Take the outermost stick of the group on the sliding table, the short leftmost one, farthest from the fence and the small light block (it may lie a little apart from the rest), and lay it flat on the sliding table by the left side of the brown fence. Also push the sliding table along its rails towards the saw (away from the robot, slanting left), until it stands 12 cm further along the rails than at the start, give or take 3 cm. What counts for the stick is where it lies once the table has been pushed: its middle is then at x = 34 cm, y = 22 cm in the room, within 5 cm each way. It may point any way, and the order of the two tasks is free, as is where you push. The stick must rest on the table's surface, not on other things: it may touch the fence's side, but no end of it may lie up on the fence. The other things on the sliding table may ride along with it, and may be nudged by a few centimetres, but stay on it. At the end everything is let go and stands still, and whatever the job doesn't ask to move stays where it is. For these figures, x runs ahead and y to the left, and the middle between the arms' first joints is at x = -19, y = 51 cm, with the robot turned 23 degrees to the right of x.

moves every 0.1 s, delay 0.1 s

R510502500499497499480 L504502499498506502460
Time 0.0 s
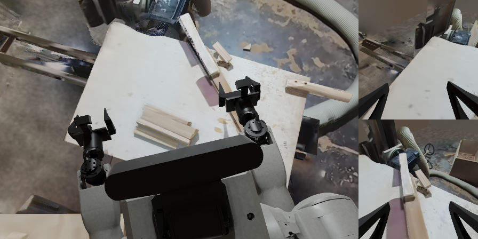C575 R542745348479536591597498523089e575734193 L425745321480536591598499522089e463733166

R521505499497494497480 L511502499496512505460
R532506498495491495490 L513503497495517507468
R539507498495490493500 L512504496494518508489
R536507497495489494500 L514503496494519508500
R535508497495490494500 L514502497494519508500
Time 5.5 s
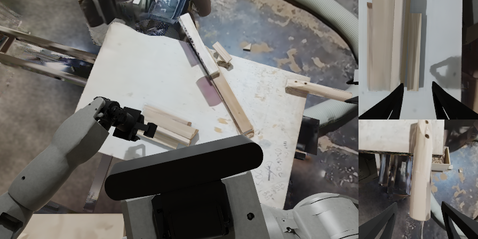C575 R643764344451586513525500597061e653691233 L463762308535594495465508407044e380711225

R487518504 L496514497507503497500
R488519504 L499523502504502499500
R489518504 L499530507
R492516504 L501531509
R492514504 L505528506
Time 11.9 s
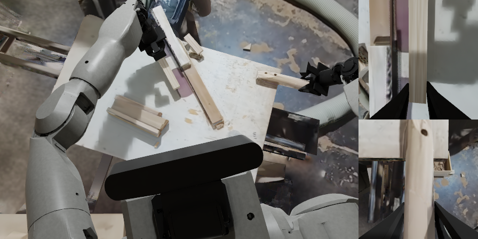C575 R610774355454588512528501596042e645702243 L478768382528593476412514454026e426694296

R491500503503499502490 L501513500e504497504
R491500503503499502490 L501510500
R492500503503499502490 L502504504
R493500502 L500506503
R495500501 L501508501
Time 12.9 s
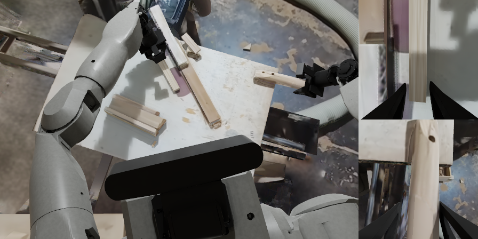C575 R605775354451586513524499597059e644703242 L478775383528593476412514454038e429694297

R507499502499502498500 L499503499
R506498502 L499503499
R504498502 L500502499
R502499502
hold
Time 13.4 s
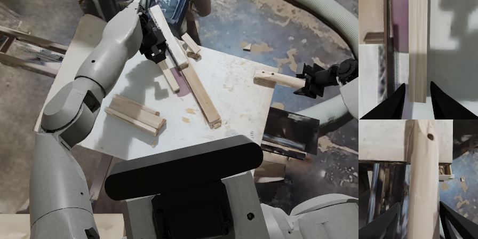C575 R605775355451586513526500597059e645703242 L478775382528593476412514454039e428694297

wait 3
R508487498 L500485500
R515474496 L500470500
R523464494 L501456500
R524461492 L496448504
R516472490 L495457505
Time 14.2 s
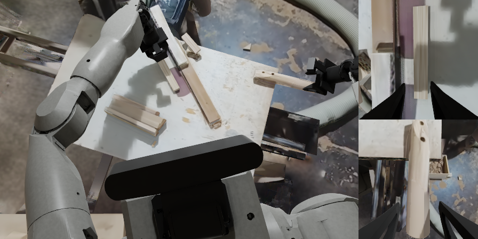C575 R613761355451586514527499596059e648698240 L479763381527593475412513455039e424692297

R510485491 L496471505e485480506
R503497493 L497487502e492486505
R500501495 L497496500
R499502497 L500498500
R499502497
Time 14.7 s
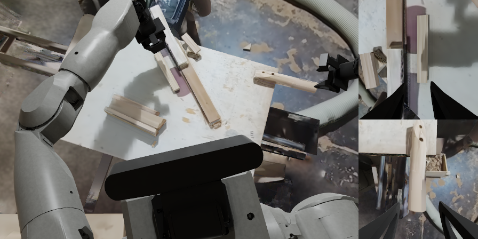C575 R617756353453587514526499596059e651694239 L479755382528593476412514454039e419686298

R499501498
hold
hold
hold
hold
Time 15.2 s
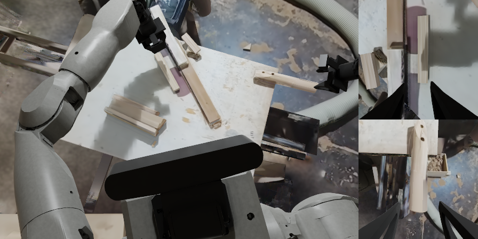C575 R617756353452587514526499597059e651694238 L479755382528593476412514454039e419686298

hold
hold
hold
hold
hold
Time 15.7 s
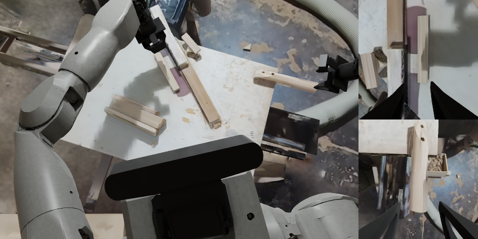C575 R617756353452587514526499597059e651694238 L479755382528593476412514454039e419686298

hold
hold
hold
hold
hold
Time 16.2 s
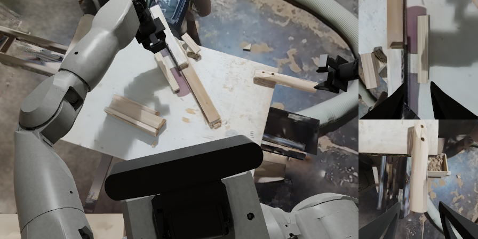C575 R617756353452587514526499597059e651694238 L479755382528593476412514454039e419686298

done
